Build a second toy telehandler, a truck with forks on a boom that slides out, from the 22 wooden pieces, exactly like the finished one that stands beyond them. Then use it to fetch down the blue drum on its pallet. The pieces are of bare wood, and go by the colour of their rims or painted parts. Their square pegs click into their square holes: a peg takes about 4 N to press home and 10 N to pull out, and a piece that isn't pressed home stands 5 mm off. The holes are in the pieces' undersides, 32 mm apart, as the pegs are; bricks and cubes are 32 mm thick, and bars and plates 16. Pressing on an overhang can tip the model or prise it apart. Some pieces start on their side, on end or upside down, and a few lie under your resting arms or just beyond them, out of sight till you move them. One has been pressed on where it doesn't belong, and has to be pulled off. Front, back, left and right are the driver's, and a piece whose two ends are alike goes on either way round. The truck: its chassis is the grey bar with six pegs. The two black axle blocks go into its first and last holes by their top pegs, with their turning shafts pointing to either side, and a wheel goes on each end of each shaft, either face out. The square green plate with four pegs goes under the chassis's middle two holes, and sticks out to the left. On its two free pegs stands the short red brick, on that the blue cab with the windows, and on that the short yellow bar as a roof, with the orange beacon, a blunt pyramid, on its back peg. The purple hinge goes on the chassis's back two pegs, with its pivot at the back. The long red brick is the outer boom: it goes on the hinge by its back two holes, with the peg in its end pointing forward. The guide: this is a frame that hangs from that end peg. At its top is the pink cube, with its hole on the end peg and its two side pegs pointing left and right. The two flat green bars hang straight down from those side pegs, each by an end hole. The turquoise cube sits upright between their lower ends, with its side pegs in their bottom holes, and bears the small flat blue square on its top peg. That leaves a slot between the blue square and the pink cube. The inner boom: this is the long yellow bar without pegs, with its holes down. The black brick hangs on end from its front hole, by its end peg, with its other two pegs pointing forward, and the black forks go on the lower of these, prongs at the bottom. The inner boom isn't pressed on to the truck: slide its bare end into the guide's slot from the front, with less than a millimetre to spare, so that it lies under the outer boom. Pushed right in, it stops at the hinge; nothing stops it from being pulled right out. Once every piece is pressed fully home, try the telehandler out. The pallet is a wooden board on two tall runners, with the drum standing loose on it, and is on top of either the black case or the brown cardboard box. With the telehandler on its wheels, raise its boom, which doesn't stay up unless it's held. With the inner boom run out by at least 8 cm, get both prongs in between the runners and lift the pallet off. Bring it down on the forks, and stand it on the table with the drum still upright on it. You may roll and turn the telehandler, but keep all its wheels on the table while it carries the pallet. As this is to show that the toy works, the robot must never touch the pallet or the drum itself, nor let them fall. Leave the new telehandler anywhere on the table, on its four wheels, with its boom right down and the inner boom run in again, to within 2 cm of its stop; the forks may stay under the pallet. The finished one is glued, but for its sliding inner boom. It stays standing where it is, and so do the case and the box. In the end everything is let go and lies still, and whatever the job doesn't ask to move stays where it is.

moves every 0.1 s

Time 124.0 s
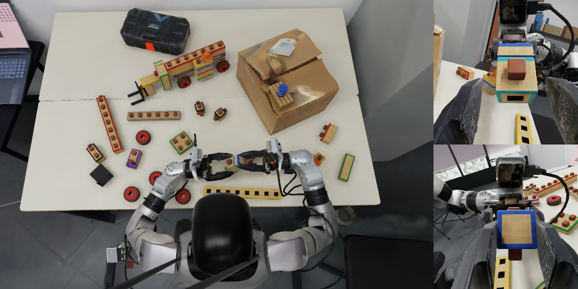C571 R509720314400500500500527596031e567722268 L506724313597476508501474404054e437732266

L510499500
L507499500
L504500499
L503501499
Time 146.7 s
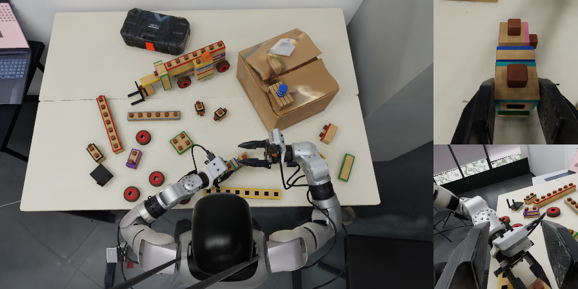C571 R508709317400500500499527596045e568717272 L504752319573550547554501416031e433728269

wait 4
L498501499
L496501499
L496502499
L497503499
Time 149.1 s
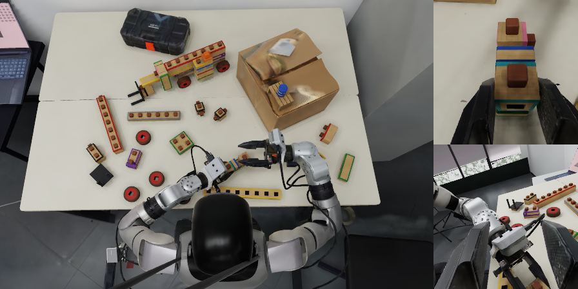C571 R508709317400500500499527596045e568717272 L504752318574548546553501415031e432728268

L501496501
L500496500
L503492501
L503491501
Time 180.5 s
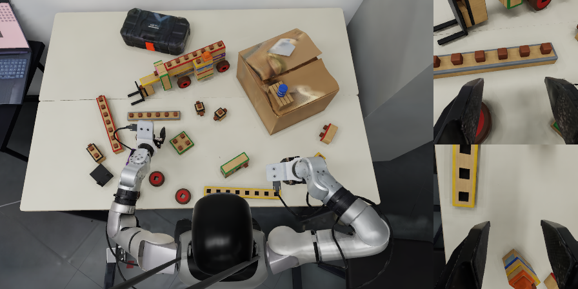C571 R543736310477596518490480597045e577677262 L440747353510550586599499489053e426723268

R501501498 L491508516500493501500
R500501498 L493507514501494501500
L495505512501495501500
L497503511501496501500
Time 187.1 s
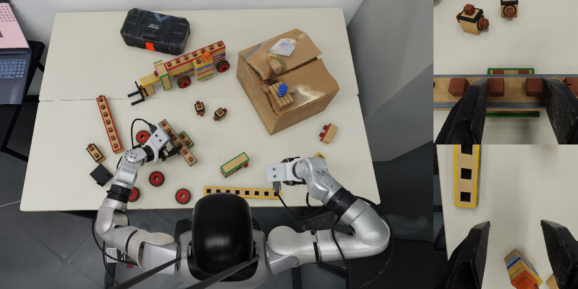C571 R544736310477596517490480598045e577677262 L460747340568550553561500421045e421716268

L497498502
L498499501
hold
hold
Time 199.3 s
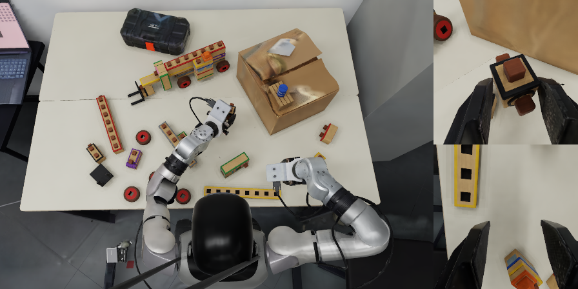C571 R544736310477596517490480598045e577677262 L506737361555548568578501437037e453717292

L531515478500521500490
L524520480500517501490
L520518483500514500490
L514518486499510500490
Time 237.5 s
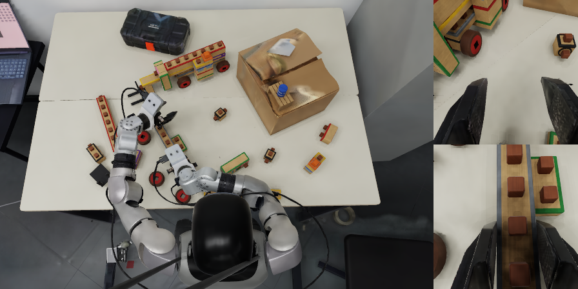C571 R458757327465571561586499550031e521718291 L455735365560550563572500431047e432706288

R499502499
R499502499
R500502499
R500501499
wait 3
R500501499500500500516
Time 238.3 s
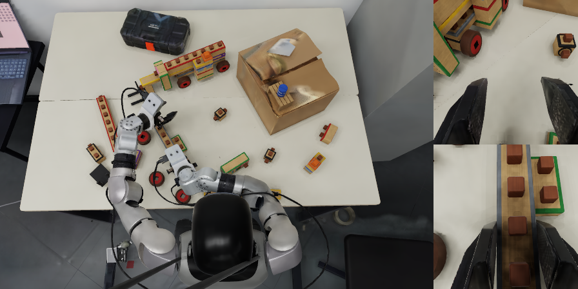C571 R458757327465571561586499550032e520719291 L455735365560550563572500431047e432706288

R500501499500500500516
R500501499500500500513
hold
hold
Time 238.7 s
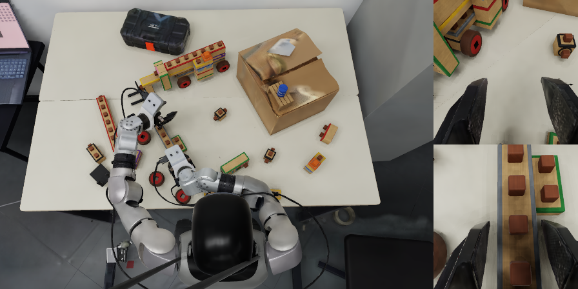C571 R458757327465571561586500550045e521719291 L455735365560550563572500431047e432706288

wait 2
R502490497
R504480495
R504467493503498503500
R502459494507497506500
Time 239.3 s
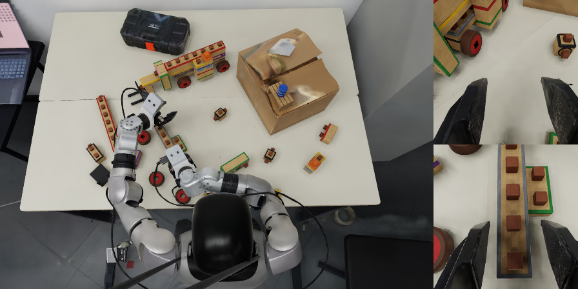C571 R460750326463568563586499551045e523718292 L455735365560550563572500431047e432706288

R500458495512494509500
R498461496515492511500
R498465498518490511500
R498469498519489511500
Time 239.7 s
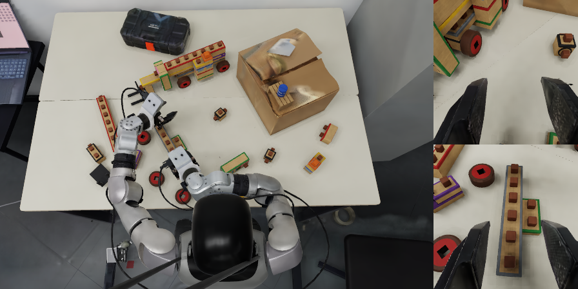C571 R460738325450551570581498559045e530718293 L455735365560550563572500431047e432706288

R498472498519488509500
R498474498519488509500
R497476498518487507500
R498478498518486507500
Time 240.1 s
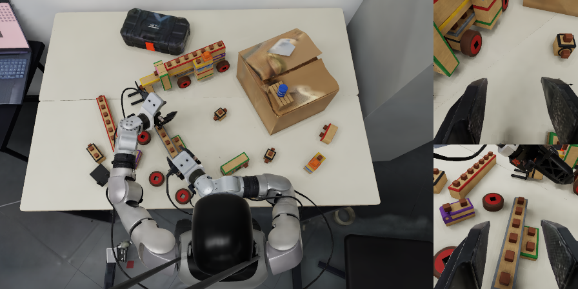C571 R460730324435531570571492570045e537717293 L455735365560550563572500431047e432706288

R499481498518486505500
R499481498519485505500
R498483498519485503500
R499484499519485503500
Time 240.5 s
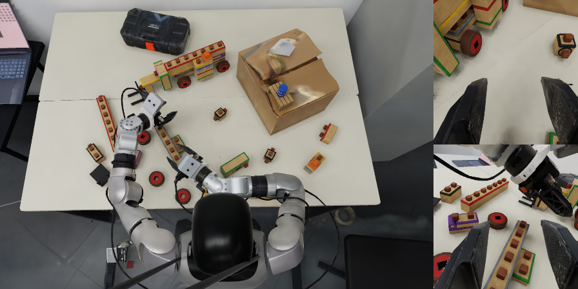C571 R459725323422513561558479579045e543716293 L455735365560550563572500431047e432706288

R499485499518485501510e513496498
R500487501518485500510
R500489501518485499506
R501489502518485499500
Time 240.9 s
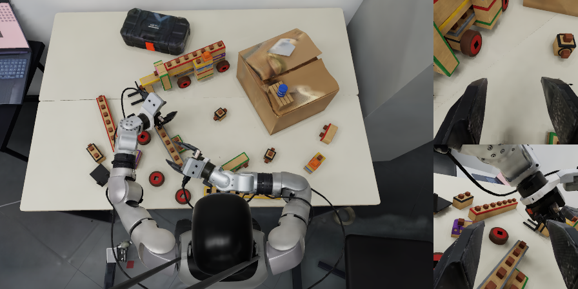C571 R459721322411502546542462583055e547714293 L455735365560550563572500431047e432706288

R501491501518485497500
R501492502518486497500
R501494502518486496500
R502495503518486495500
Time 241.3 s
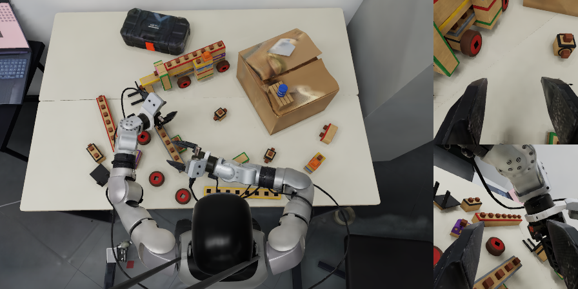C571 R458719321404498528524444579055e548711294 L455735365560550563572500431047e432706288

R503496504518486493500
R503497504517487493500
R503498504517488492500
R503499504517488492500
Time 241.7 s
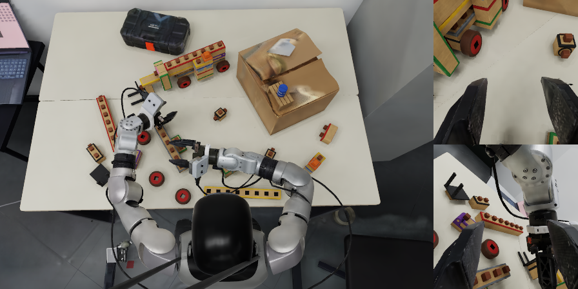C571 R458719321401503510504427568055e547707296 L455735365560550563572500431047e432706288

R502499504516488491500
R503500505516489491500
R503501506516490490500
R503501506517490490500
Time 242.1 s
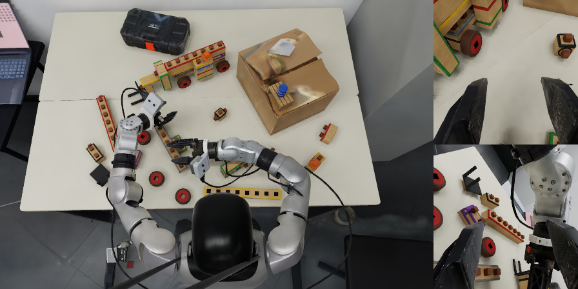C571 R458720320401513497487417554055e544704298 L455735365560550563572500431047e432706288

R503502506516490489500
R503502507516491489500
R503503507516492489500
R503503507517492488500
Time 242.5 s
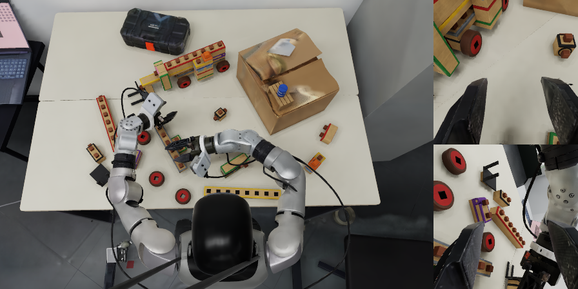C571 R458722320406531486466411530055e539699301 L455735365560550563572500431047e432706288

R503504507517493488500
R503505508516494488500e490490503
R503506508516494487500
R502503509517495487500
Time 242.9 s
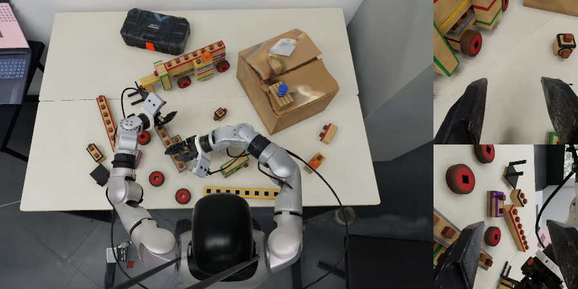C571 R458725319415549483449414507055e535696302 L455735365560550563572500431047e432706288

R502502509517495487500
R503505508517496487500
R502507508517496487500
R502507508517497487500
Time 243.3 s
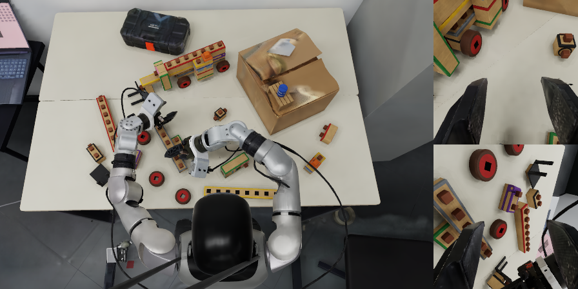C571 R459728319424564487437423488055e533691302 L455735365560550563572500431047e432706288

R502508509517498487500
R502508508517498486500
R501508508518498486500
R501508509518499486500
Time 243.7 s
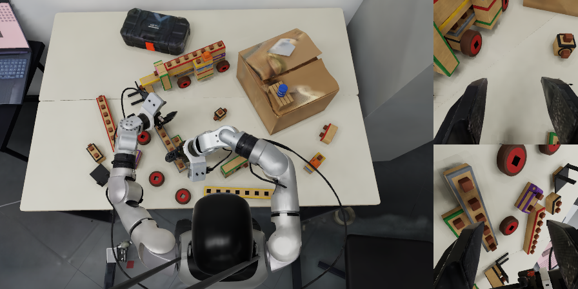C571 R459733319439580499425443467055e529687302 L455735365560550563572500431047e432706288

R501510509518500487500
R501510509518500487500
R501510510519500487500
R501510511519501487500
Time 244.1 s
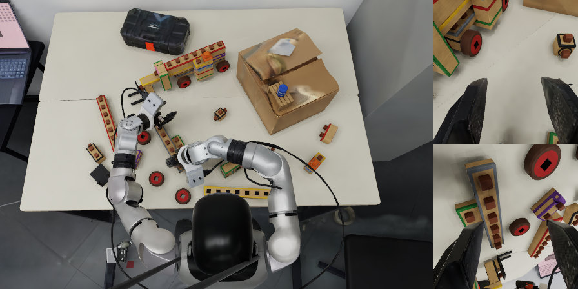C571 R459739319454588515419465453055e525686302 L455735365560550563572500431047e432706288

R502512511519502487500e488504498
R502512511518502489500e488507498
R501507511513503493500
R500504511510503495500
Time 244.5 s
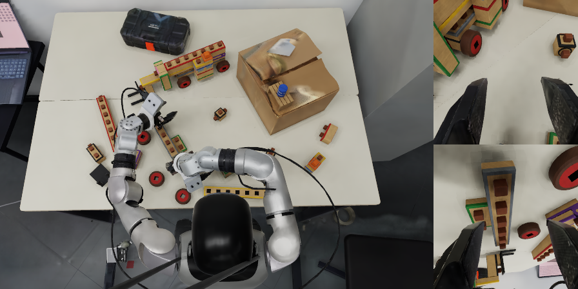C571 R459744320465589530416485447055e521688301 L455735365560550563572500431047e432706288

R501505510508503496500
R502505510508503496500
R502504510507504497500
R501505508507503497500
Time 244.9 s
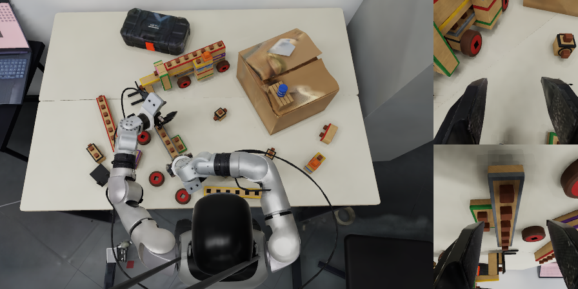C571 R459747320470588537416494447055e518689300 L455735365560550563572500431047e432706288

R501505508506503497500
R502503509505503498500
R502499509503503499500
R502497509502504501500
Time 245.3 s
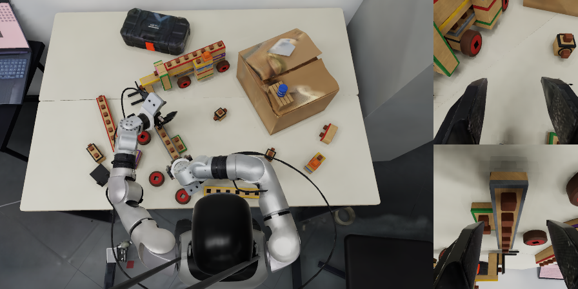C571 R459749320473587540416499446055e517690300 L455735365560550563572500431047e432706288

R501497508502503501500
R501496508501503501500
R501497508501503501500
R501497506
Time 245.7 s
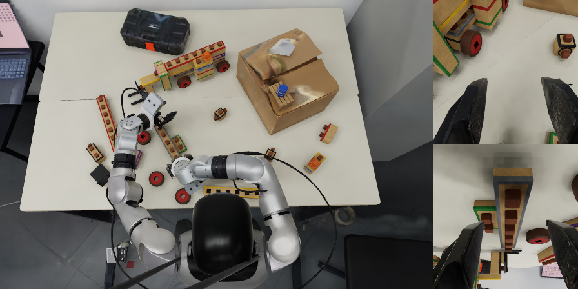C571 R460749322474587542415500447055e517690300 L455735365560550563572500431047e432706288

R500497503
R499498502
hold
hold
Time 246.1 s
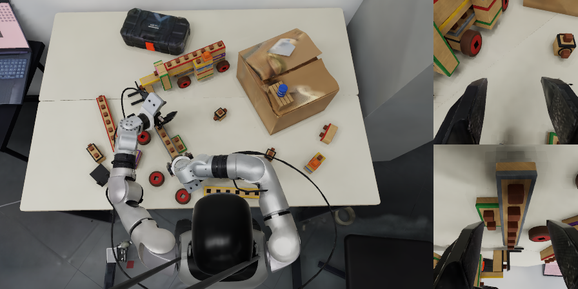C571 R460748323474586543414499449055e517690300 L455735365560550563572500431047e432706288

hold
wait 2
R498507501
R497515504
R497519507
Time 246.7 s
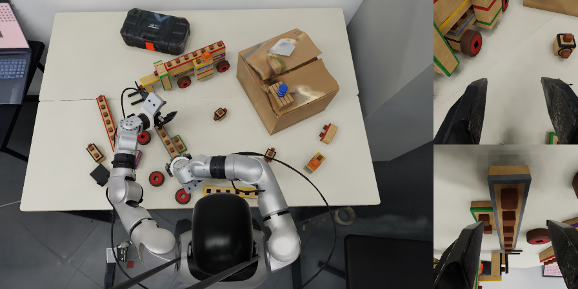C571 R458751323473587542414498449055e516691299 L455735365560550563572500431047e432706288

R499518511
R500515511
R501513509
R501510507
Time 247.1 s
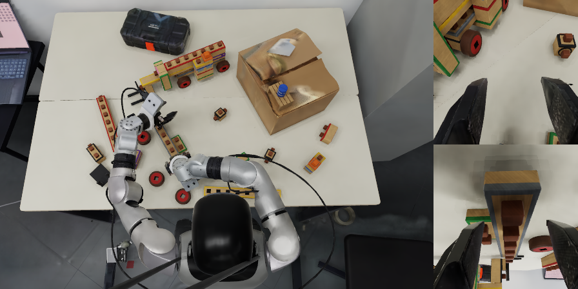C571 R457755325473587542414498449055e513694298 L455735365560550563572500431047e432706288

R501508505
R502506504501500498460
R503504502501500498460
R503503501501500499460
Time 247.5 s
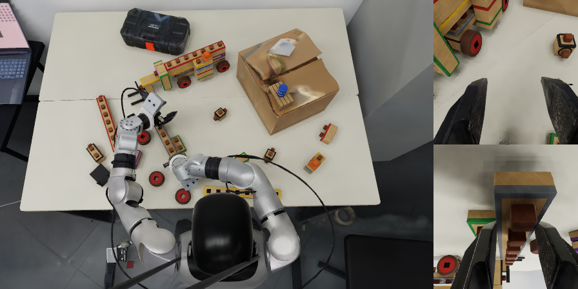C571 R457756326473587542414498449031e512695297 L455735365560550563572500431047e432706288

R503503501500499499469
R503503501500499499469
R503503501500500499469
R503492499
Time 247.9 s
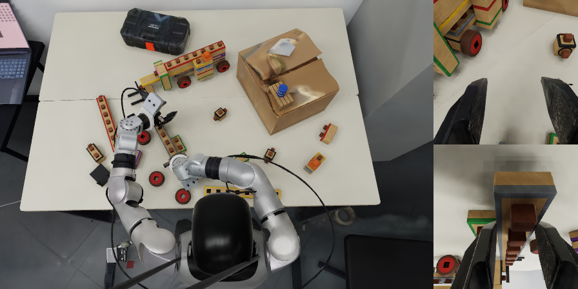C571 R457756326473586542414499449031e512695297 L455735365560550563572500431047e432706288

R504481498
R501475493494503504490
R497475488488507509490
R498478486483510511490
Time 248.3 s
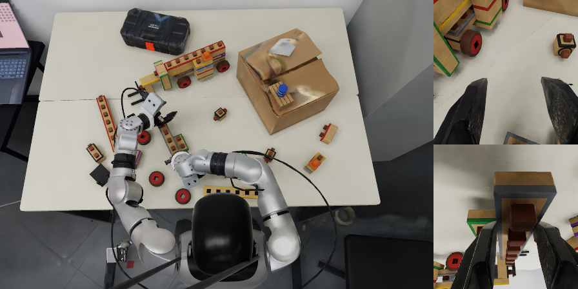C571 R459750326473588540412494452031e516691299 L455735365560550563572500431047e432706288

R497477487482511512490
R497478489482512513490
R498479489483512513490
R500480491483513514490
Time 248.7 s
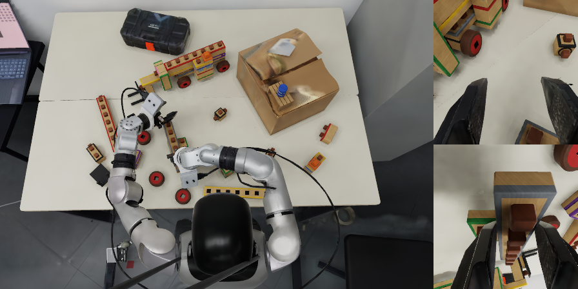C571 R461743323466591525408473471031e523690301 L455735365560550563572500431047e432706288

R501479493484513514490
R503479496484513514490
R504478497485514513490
R508479500485515513490
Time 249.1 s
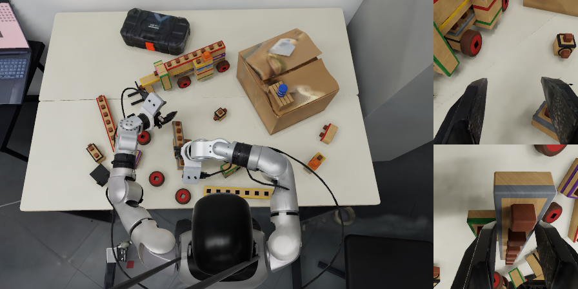C571 R464738324458589517409458494031e531691302 L455735365560550563572500431047e432706288

R511478502486515514490
R516479506488516514490
R519478508490517514490
R523479511493516512490
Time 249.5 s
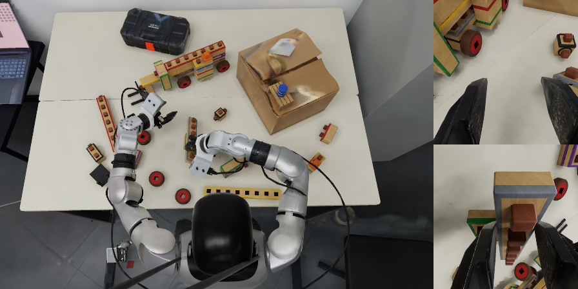C571 R473734328450585516417448520031e541692301 L455735365560550563572500431047e432706288

R526480512496514511490e530505492
R522482511498511509490e525505492
R523483512502509507490
R526482516506508505490
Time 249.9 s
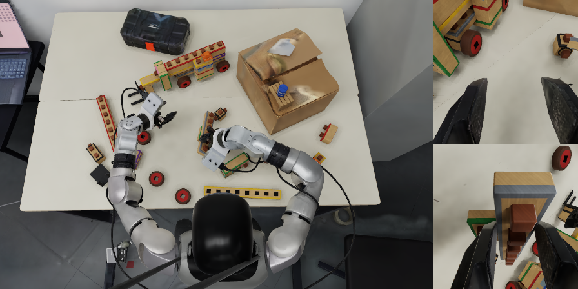C571 R485730333447582522425443534031e551693298 L455735365560550563572500431047e432706288

R529484518507508504490
R517486512506504504490
R517486513509500502490
R521485516513498500490
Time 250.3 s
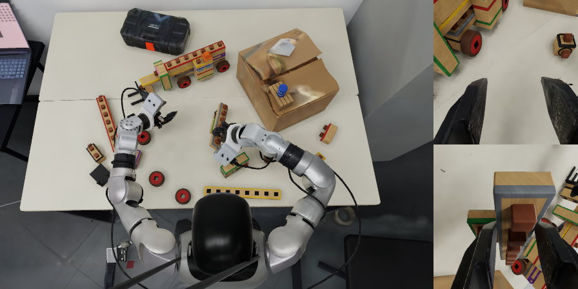C571 R494728338448580531428440533031e558692295 L455735365560550563572500431047e432706288

R527485519515499499490
R525485519517496497490
R523484519519492496490
R519484518520489494490
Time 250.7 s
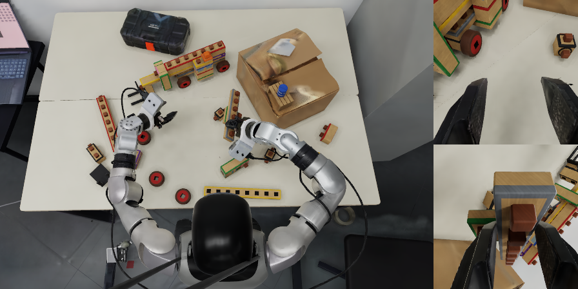C571 R504725345450575543423439518031e562690291 L455735365560550563572500431047e432706288

R515485516520487494490
R510487512519485493490
R510489510517485492490
R508491507516484492490
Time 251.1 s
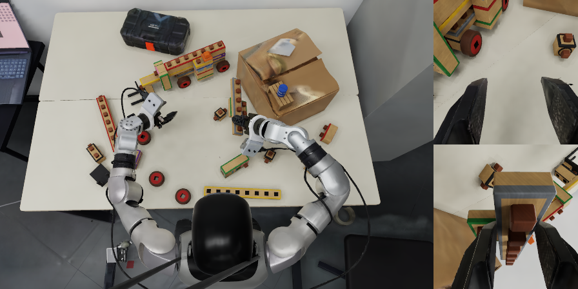C571 R509723348449570550417445492031e564688290 L455735365560550563572500431047e432706288

R507493505515484492490
R506496503514483491490
R505497501514482491490
R506500499512482490490
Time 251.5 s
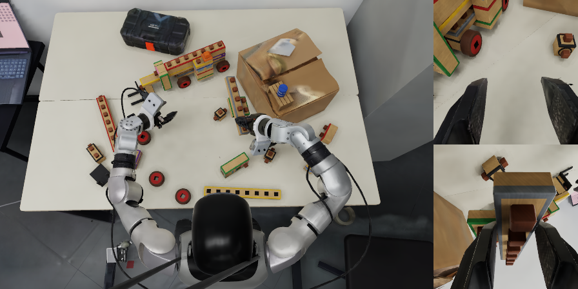C571 R511724349446569549416458467031e564686290 L455735365560550563572500431047e432706288

R507501498512482490490
R507504496510482490490
R508506494510481489490
R508508491508480489490
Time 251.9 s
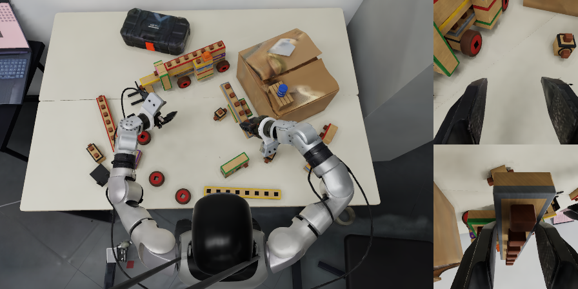C571 R514728346445571544421473445031e565686289 L455735365560550563572500431047e432706288

R511510490508481488490
R513513489506481488490
R514516487506481487490
R517520485504481487490
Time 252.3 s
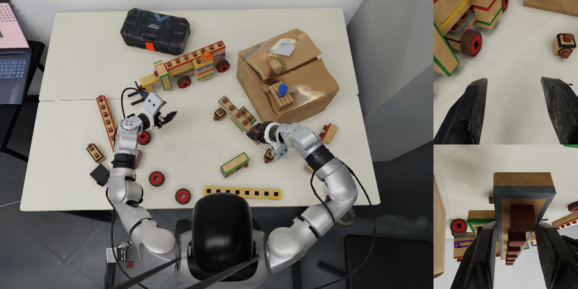C571 R520734342448577536432488427031e567685287 L455735365560550563572500431047e432706288

R518520485503483488490
R513514489502487491490
R510512492501490493490
R508511493501492495490
